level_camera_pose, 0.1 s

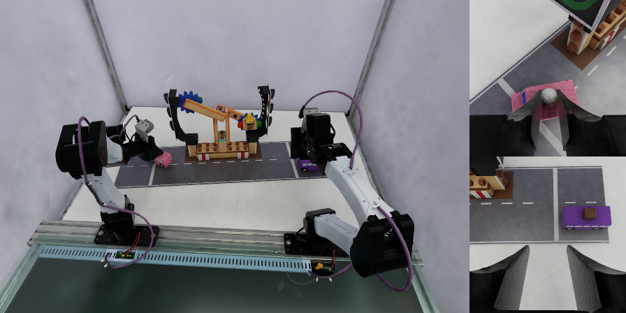R 219 633 700, -4 50 87, 100 0 5, 48. L -311 741 824, 61 33 72, 76 0 -65, 19. Camera 819, -1 69 73, 100 1 0
R555658425496550587600500505048 L422685456561533572576500435019

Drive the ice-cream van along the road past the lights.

L416686460558535574579500438000
